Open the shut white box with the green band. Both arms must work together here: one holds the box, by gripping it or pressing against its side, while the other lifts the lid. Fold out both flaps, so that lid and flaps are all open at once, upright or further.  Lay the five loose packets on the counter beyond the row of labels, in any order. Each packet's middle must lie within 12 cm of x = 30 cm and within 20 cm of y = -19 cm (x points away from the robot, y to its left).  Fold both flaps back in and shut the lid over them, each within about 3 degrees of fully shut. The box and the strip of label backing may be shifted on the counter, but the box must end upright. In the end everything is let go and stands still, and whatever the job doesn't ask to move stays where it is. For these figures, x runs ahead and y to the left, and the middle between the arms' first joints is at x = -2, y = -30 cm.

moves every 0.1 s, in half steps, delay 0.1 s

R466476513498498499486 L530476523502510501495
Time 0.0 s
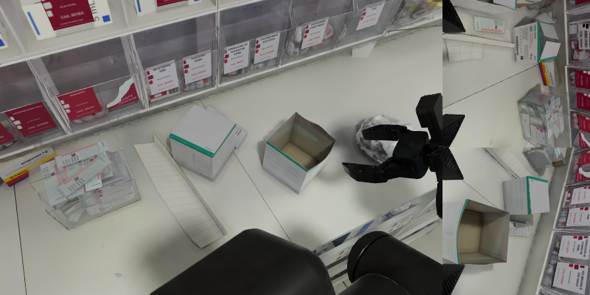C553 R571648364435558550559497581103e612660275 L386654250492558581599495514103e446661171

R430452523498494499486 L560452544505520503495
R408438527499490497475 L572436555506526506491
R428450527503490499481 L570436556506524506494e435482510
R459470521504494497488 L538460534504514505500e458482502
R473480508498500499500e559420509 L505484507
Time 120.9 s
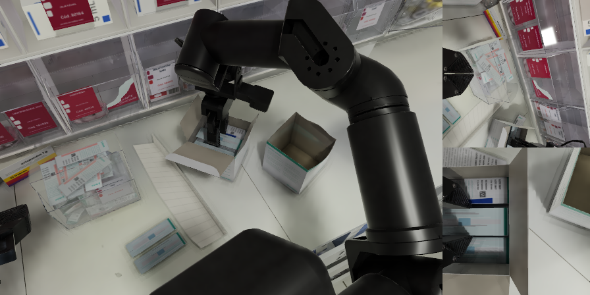C553 R501676392500600501462501407036e543577344 L426616308499561579600500501000e395598188

R500494500
R500494500
R500496500
R500496500
R500496500
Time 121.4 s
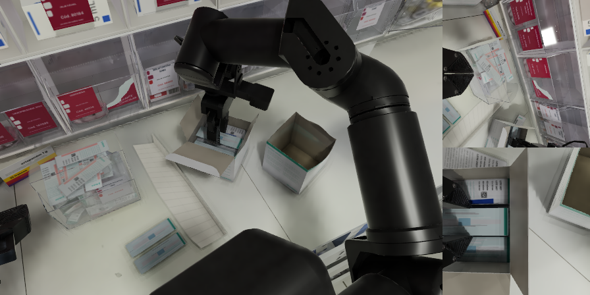C553 R501675392500600501462501407036e543577343 L426616308499561579600500501000e395598188

R500494500
R500494500
R502494501
R502496501
R500496500
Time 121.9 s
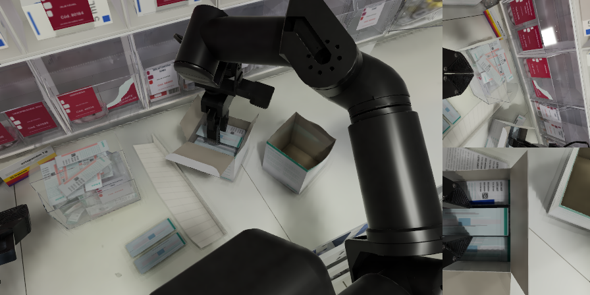C553 R501673393500600501462501407036e543576343 L426616308499561579600500501000e395598188

R501496498
R500494500
R500494500
R501496498
R500496500
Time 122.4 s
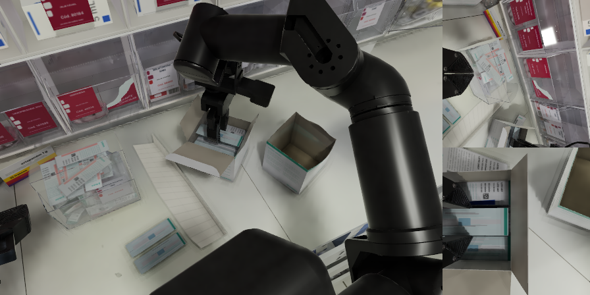C553 R501672393500600501462501407036e543575343 L426616308499561579600500501000e395598188

R500496500
R500494500
R500494500
R500494500
R500494500
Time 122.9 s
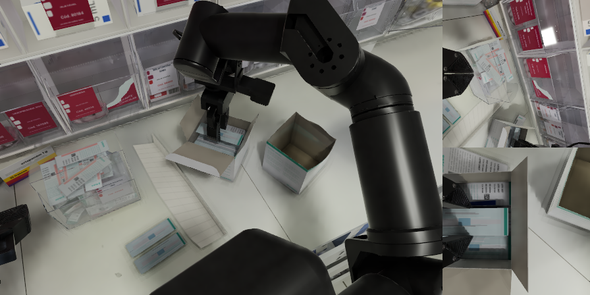C553 R501671392500600501462501407036e543575343 L426616308499561579600500501000e395598188

R500494500
R500496500
R500496500
R500496500
R500494500
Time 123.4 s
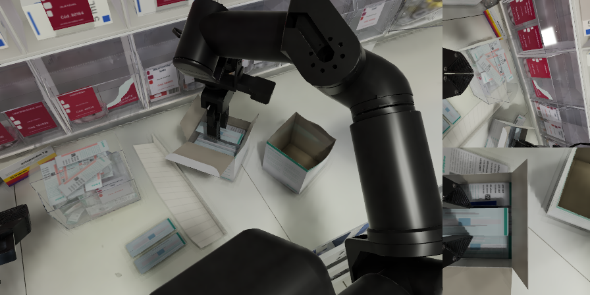C553 R501670392500600501462501407036e543574342 L426616308499561579600500501000e395598188

R500494500
R500494500
R500494500
R502496501
R500496500
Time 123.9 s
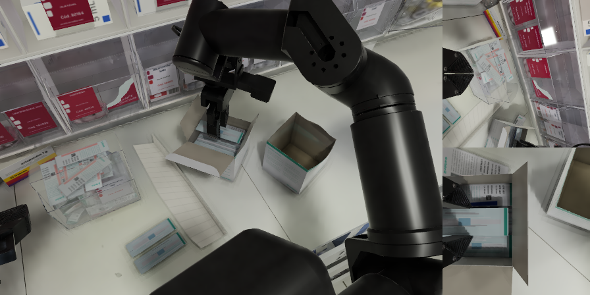C553 R501668392500600501462501407036e543573342 L426616308499561579600500501000e395598188

R500496500
R500494500
R502494501
R500494500
R500496500
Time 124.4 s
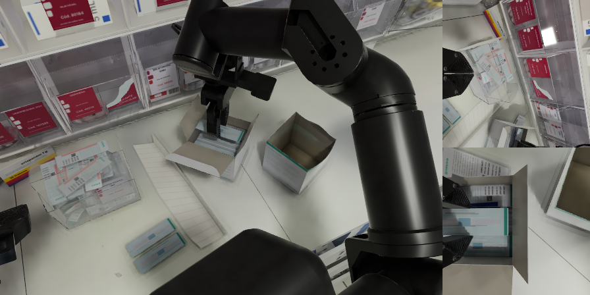C553 R501667392500600501462501407036e543573342 L426616308499561579600500501000e395598188

R500496500
R500494500
R500494500
R500494500
hold
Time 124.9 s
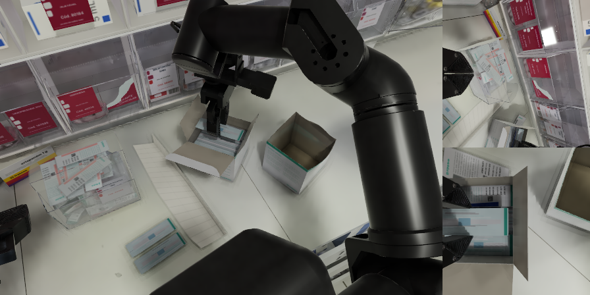C553 R501666392500600501462501407036e543572341 L426616308499561579600500501000e395598188

hold
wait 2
R500476500
R499450497
R494426494
R492418489
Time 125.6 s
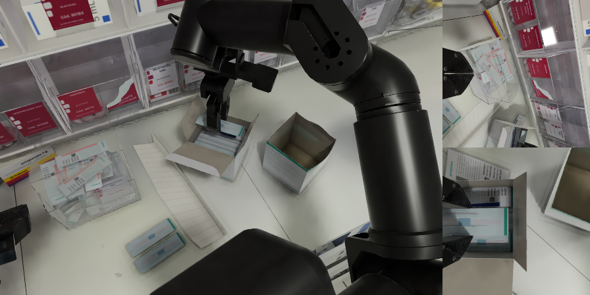C553 R501658391501600500462500407036e542568339 L426616308499561579600500501000e395598188

R487414474
R481414460
R483448473
R491480491
Re497494494
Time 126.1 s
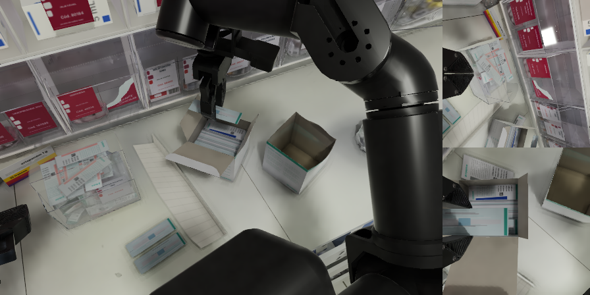C553 R498642386500600501462501407036e541560334 L426616308499561579600500501000e395598188

Re497494494
hold
hold
hold
hold
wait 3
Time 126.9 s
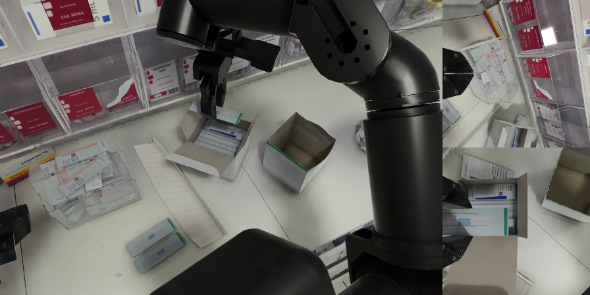C553 R498642385500600501462501407036e541559333 L426616308499561579600500501000e395598188

hold
R487500486499496502490e498498499
R460504448496482503490e498492492
R427502396494464503490e495482484
R410498348494450503490e493474476
R409492316496438503490e494468469
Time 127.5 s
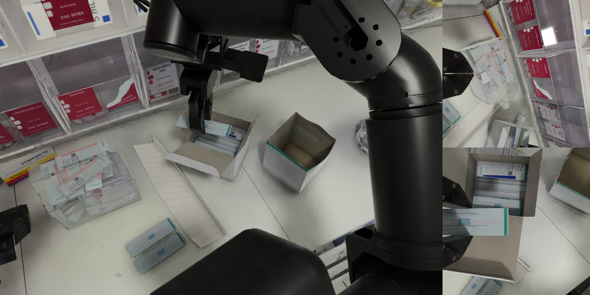C553 R487644367499600497483497402036e541556330 L426616308499561579600500501000e395598188

R427488303499434502490e496466466
R454486309504434502490e499468465
R478486335506440501490e503470470
R496488375506454501490e502478476
R503494424504472500490e501486485
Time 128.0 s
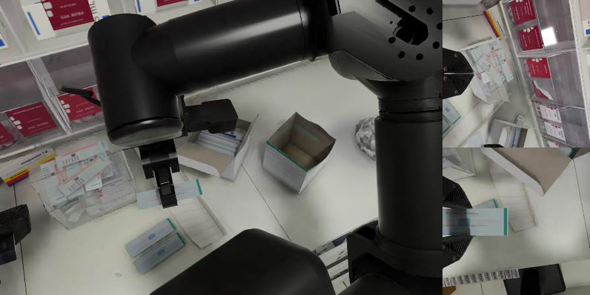C553 R477641324500600499534499406036e541550323 L426616308499561579600500501000e395598188

R500496470503488499490e499494493
R497498494
hold
hold
hold
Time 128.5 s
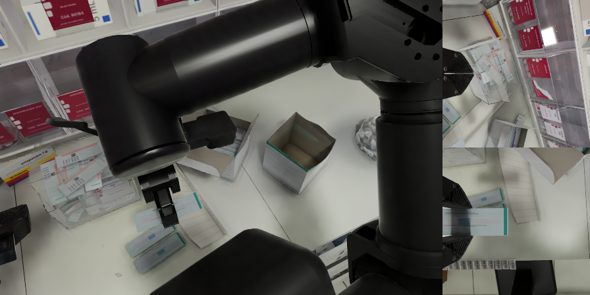C553 R477641320500600500539500408036e539550323 L426616308499561579600500501000e395598188

R498512504502498501490e498508508
R500548509501494498490e486528526
R501594507501488494490e470558547
R500632500501484494490e455588562
R503658481498478495490e452612567
R505666462496476495490e453628561
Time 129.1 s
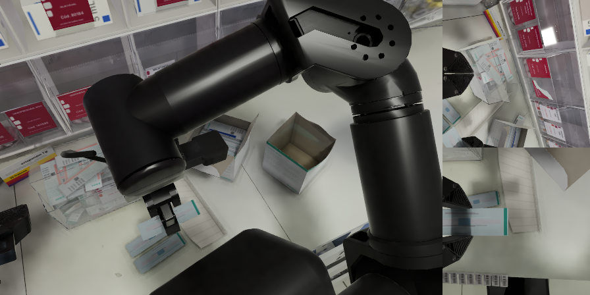C553 R475665323502600505549504413036e534564332 L426616308499561579600500501000e395598188

R506658444492478498490e459634550
R507636433490482501490e469624536
R507604438490486501490e480602523
R505564453493490501490e487566511
R504528475e495528504
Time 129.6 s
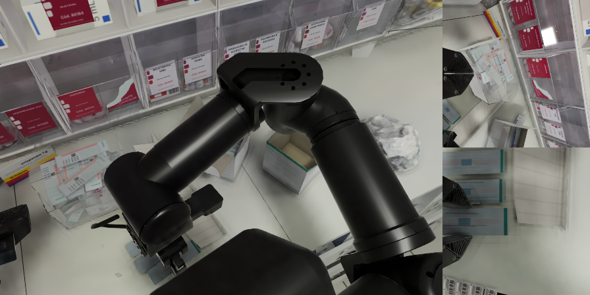C553 R476694311500600501561500421036e527588341 L426616308499561579600500501000e395598188

R500508491
hold
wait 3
R500510500
R500522500
R503518499500500500514
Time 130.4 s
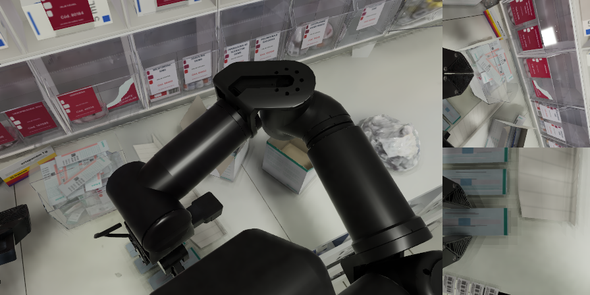C553 R476696310500600500562500421036e526592341 L426616308499561579600500501000e395598188

R503508499500500500509
R502502501500500500507
Re499490497
Re499490497
R504498500
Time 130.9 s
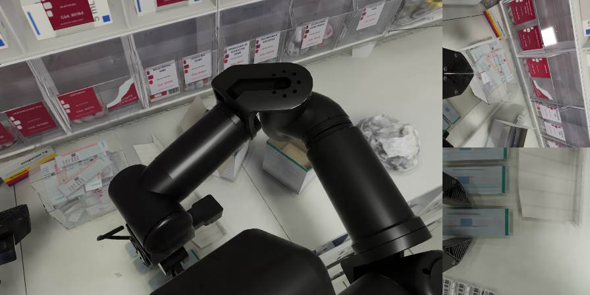C553 R476698310499600500562501421044e526592341 L426616308499561579600500501000e395598188

hold
R500478500
R500456500
R500438516502516501495
R502434533504530502495
